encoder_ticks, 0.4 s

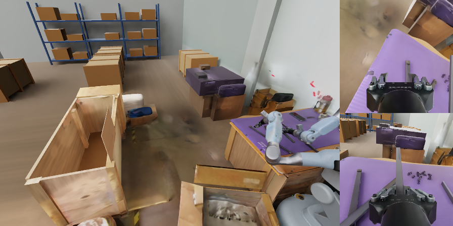R joints -131 -78 83 110 125 28 78, 593 -8 731, 91 -6 -41, -2 -99 11, 21. L joints -1 -39 11 -99 -142 30 -77, 637 248 783, 63 -14 -76, 28 -87 40, 56. Camera -421 1371 1718, 83 -18 -53, -22 -98 0
554,1157,2996,3298,3468,2368,2939,21,2031,1600,2171,922,438,2386,1172,56

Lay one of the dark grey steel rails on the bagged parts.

537,1066,3032,3210,3472,2293,2865,0,1941,1503,2293,900,497,2321,1137,55
